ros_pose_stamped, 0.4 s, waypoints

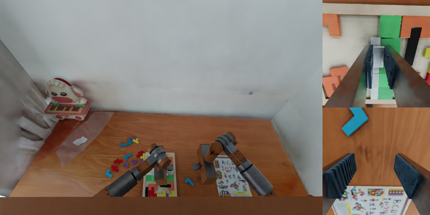R 332 -204 58, 2 2 -100, 100 1 2, 50. L 333 -15 37, 0 -16 -99, -100 -1 0, 13. Base. Camera 58 -1 885, 66 0 -75, 0 -100 0
right_pose: {position: {x: 0.3316, y: -0.2039, z: 0.0582}, orientation: {x: -0.704, y: -0.710, z: -0.014, w: 0.002}}
right_gripper: {position: 0.0503}
left_pose: {position: {x: 0.3331, y: -0.0145, z: 0.0369}, orientation: {x: 0.709, y: -0.701, z: 0.056, w: 0.057}}
left_gripper: {position: 0.0131}
base: {forward: 0.0000, left: 0.0000, turn_left: 0.000}

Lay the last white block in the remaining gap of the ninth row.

right_pose: {position: {x: 0.3316, y: -0.2040, z: 0.0582}, orientation: {x: -0.704, y: -0.710, z: -0.015, w: 0.003}}
right_gripper: {position: 0.0491}
left_pose: {position: {x: 0.3397, y: -0.0568, z: 0.0307}, orientation: {x: 0.703, y: -0.703, z: 0.075, w: 0.077}}
left_gripper: {position: 0.0000}
base: {forward: 0.0000, left: 0.0000, turn_left: -0.001}
